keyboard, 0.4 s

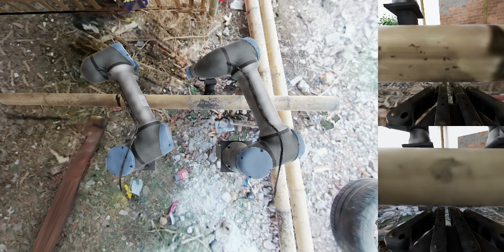R 124 1025 228, -5 -13 -99, -100 6 4, 9. L -456 1067 261, -4 -1 -100, -100 7 4, 9. Camera 1159, -2 100 9, 100 2 0

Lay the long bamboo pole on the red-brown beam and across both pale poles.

R> x1 L> a1 r7 s1 k2 j1
